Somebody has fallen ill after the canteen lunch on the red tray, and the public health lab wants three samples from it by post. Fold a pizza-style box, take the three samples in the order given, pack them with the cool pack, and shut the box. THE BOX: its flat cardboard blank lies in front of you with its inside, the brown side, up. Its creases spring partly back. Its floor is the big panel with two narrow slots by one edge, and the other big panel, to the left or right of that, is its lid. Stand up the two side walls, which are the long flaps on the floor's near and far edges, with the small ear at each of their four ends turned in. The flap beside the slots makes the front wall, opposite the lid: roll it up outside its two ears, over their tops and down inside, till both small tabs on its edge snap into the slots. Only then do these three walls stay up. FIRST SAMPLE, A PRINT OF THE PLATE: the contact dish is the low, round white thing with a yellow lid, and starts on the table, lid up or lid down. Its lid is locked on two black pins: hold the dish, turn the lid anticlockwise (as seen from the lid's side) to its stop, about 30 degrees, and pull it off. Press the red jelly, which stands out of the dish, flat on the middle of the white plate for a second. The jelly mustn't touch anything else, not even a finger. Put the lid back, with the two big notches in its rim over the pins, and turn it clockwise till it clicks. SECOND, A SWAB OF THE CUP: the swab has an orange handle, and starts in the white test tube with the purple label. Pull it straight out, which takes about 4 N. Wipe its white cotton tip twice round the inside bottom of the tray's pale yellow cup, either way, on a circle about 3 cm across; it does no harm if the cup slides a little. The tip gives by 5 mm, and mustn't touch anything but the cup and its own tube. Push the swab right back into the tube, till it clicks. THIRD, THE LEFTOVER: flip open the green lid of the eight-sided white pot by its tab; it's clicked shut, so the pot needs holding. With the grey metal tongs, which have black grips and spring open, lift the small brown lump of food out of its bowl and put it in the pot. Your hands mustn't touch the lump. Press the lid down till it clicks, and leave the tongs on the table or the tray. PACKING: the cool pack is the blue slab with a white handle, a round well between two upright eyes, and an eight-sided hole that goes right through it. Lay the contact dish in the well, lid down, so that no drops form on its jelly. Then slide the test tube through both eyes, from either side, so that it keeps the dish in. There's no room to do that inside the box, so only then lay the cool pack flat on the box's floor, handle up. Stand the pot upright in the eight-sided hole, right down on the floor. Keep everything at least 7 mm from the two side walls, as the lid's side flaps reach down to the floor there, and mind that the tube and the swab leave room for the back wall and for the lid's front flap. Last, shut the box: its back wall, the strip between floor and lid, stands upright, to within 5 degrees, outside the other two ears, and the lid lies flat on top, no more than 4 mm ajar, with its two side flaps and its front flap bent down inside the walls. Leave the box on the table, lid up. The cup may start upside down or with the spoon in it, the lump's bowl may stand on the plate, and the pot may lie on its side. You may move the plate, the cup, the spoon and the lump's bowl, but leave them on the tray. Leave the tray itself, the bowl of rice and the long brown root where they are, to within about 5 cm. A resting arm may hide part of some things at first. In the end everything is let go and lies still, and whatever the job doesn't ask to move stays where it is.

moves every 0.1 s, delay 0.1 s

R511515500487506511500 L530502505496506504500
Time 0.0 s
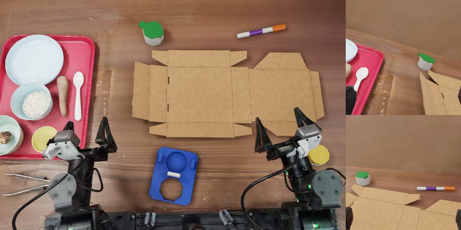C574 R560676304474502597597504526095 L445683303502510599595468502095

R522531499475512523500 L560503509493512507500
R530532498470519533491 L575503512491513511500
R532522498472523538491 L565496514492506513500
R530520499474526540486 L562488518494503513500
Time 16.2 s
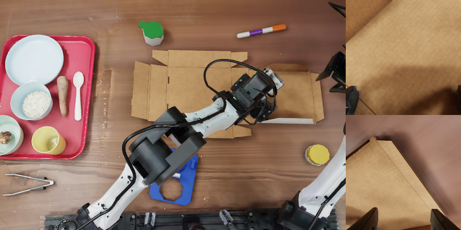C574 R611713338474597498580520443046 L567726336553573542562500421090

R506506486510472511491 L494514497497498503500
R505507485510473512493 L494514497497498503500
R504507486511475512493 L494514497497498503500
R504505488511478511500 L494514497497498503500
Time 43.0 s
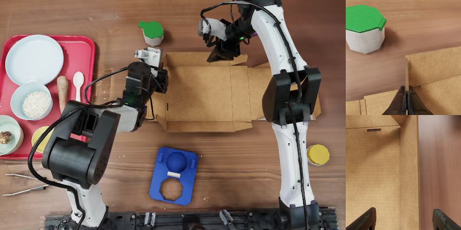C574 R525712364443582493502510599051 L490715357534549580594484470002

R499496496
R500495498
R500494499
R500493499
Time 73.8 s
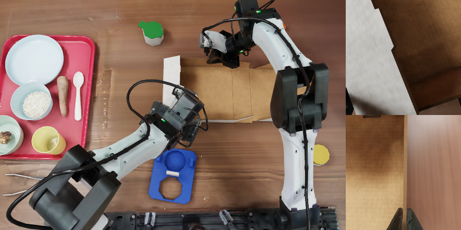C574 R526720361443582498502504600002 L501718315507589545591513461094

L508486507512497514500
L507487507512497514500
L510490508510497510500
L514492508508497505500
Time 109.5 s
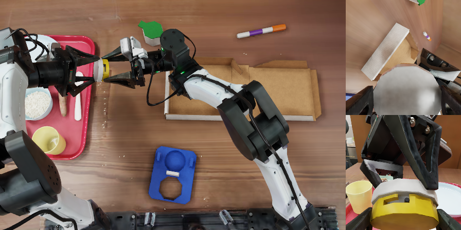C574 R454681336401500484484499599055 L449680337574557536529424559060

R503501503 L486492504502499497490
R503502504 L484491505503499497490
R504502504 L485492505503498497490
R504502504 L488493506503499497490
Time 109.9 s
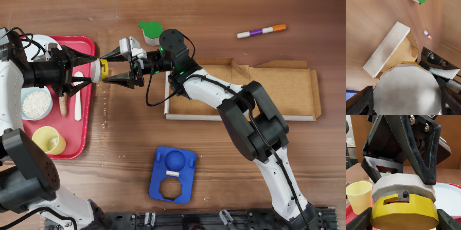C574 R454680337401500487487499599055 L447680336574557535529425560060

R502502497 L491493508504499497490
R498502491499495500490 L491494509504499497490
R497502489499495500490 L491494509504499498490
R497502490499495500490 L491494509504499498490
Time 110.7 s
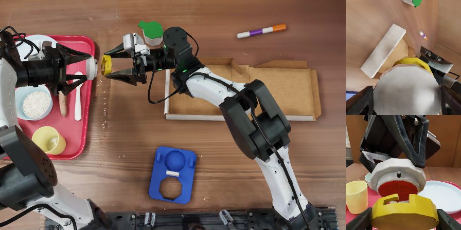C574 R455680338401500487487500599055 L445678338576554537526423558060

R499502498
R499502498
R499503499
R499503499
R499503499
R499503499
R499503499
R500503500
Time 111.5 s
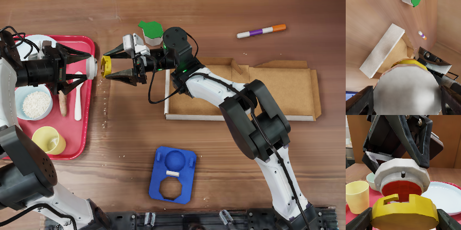C574 R455680338401500486486500599055 L445678338576553538526422558060

R500503500
R500503501
R500503501
R500503500
R500503501
R500503501
R500503500
R500503500
R500502500 L485499501500501503490
R500502500 L470497501500501506490
R500502500 L466499503503502508490
R500502500 L466510508505504516490
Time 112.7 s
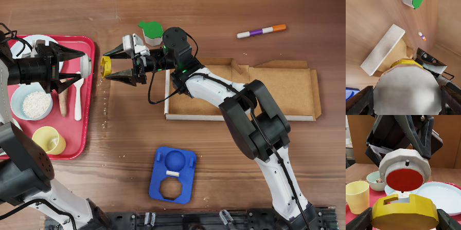C574 R455680338401500486486500599055 L439676338575555537525424560060

R500502500 L468520512505507522490
R500502500 L466527515503507526490
R500502500 L463531515501507527490
R500502500 L472525509500505521490
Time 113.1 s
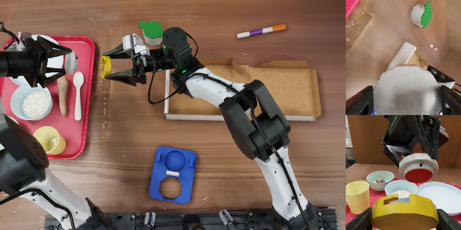C574 R455680338401500486486500599055 L428681343564568536543429556060

R500502500 L470525510500505522490
L467525512501506524490
L472520511501505520490
R500502500 L471523510499505521490
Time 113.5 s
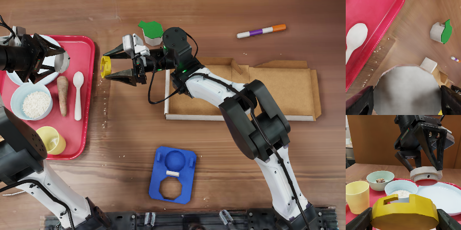C574 R455680338401500486486500599055 L421686347553577535556437554060

L467525513499506524490
L473521512500505520490
L471523511499506521490
L468524513498506524490
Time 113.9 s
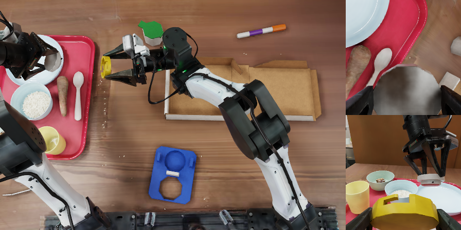C574 R455680338401500486486500599055 L413692350540585533567448553060

L473520512499506521490
L472522511498506522490
L470524514498507524490
L475519513498506520490
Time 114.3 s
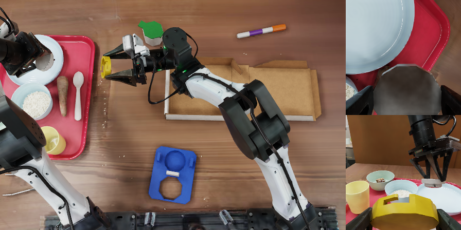C574 R455680338401500486486500599055 L403699355523592532579463550060

L475520511496506520490
L475518512497505521490
L474518513497505521490
L482513508497504516490
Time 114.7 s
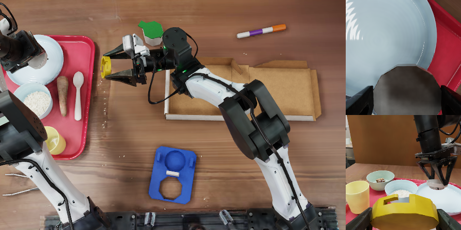C574 R455680338401500486486500599055 L397704358510595530584475548060

L484512507497504515490
L484509507498503514490
L485509508498503514490
L487509507498503512490
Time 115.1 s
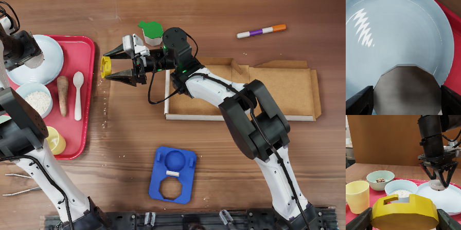C574 R455680338401500486486500599055 L392707360501596529587485547060

L488509507498503511490
L489507507498503511490
L490507507498503511490
L490506507498503510490
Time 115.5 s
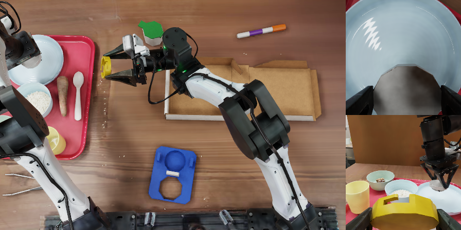C574 R455680338401500486486500599055 L389709361494596528588492547060

L492505506498503509490
L494504504498502508490
L496503504499502507490
L497502504499502506490
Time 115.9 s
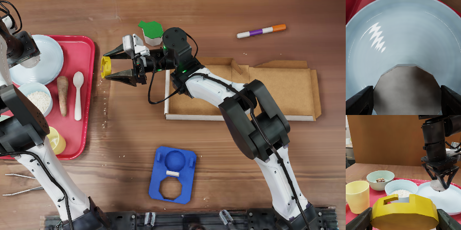C574 R455681338401500486486500599055 L388710362492596527589495546060

L498503503498502505490
L498503502498502505490
L499503502499502504490
L499501501499502503490
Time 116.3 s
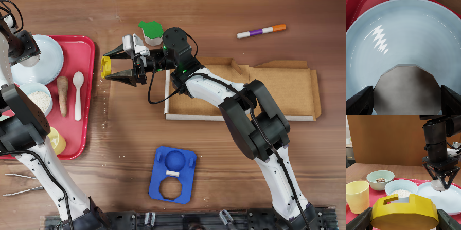C574 R455681338401500486486500599055 L387710363489596527589498545060

L499501499
L499502498
L500502499
hold
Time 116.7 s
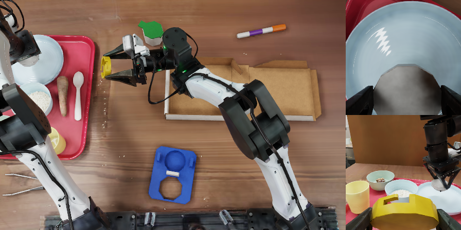C574 R455681338401500486486500599055 L387710363487595527590500544060

L501502499
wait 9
L501509500
L501516502
L501515501
L502516500
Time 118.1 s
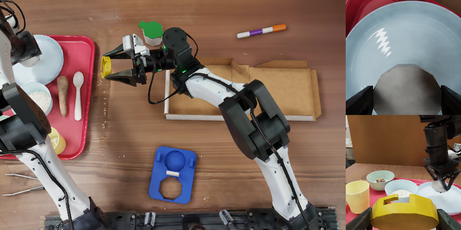C574 R455681338401500486486500599055 L387713363487595527590500544060

L502514501
L502513502
L502512501
L503510501
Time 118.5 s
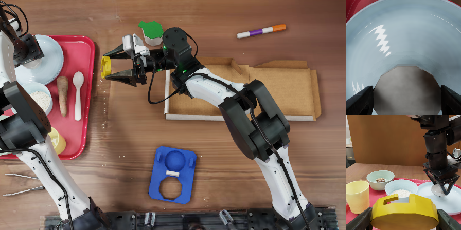C574 R455681338401500486486500599055 L387717364487596526590500544060

L502509501
L502508501
L502508500
L502509500
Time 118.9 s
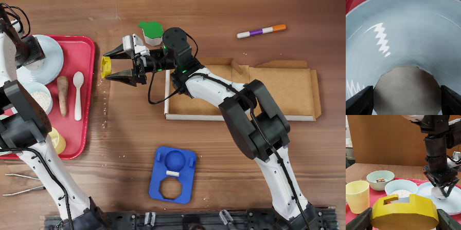C574 R455681338401500486486500599055 L387719364487596526590500544060

L502509500
L502507500
L502505500
L502503500
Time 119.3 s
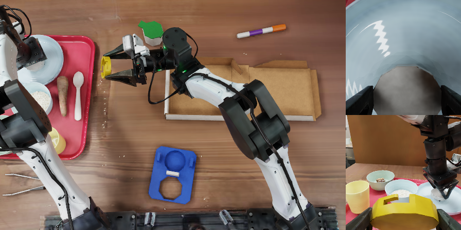C574 R455681338401500486486500599055 L387721364487596526590500544060

L502503500
L502503500
L502503500
L502503500
L502503500
L502503499
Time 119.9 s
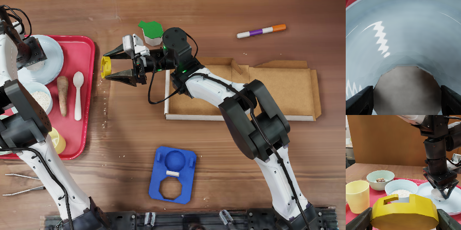C574 R455681338401500486486500599055 L387721364487595527590500544060

L502503499
L502503499
L502502499
L502502499
L501502499
L501502499
L501502499
L501502499
L501502499
L501502499
L501502499
L504481497
L507459496
L516450492502499491490
L521443495507498485490
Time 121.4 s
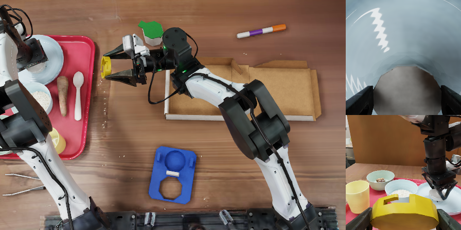C574 R455681338401500486486500599055 L390720361490597521590500543060

L524436497512495481490
L527429498515494479490
L529428496515493478490
L531434489512492476490
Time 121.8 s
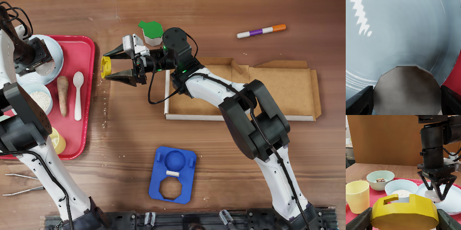C574 R455681338401500486486500599055 L400712357509597521587482545060

L533443485509492475490
L535448484508492474490
L535448484508492474490
L535445484508491474490
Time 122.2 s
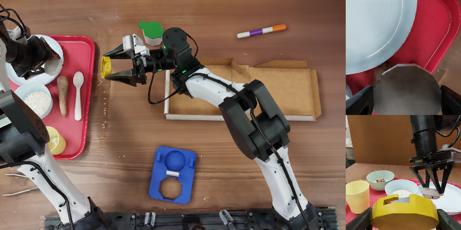C574 R455681338401500486486500599055 L411703352531592524577461550060

L535443484508491473490
L535443484508491473490
L535444484507492473490
L535445483506492472490
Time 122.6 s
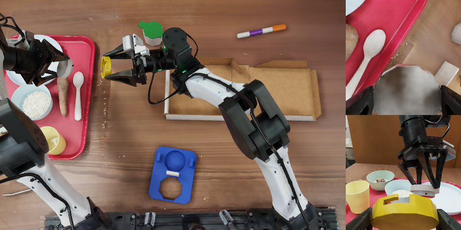C574 R455681338401500486486500599055 L423694346552581528560443555060

L534447484506492473490
L530449486506493476490
L524453489506494480490
L521461494507495485490
